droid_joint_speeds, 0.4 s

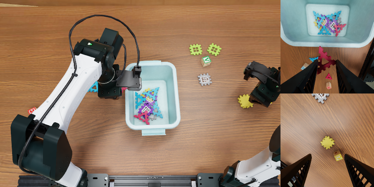R joints -25 103 76 -63 -8 -77, 305 -374 105, 6 10 -99, 77 -63 -2, 77. L joints -19 99 82 -72 7 67, 291 123 156, -1 -13 -99, -100 -5 2, 42. Camera 13 33 896, 34 1 -94, 0 -100 -1

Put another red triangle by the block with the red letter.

[0.00, 0.00, 0.00, 0.00, 0.00, 0.00, 0.21, 1.00, -0.29, -0.41, 0.06, 0.14, 0.56, 0.63]
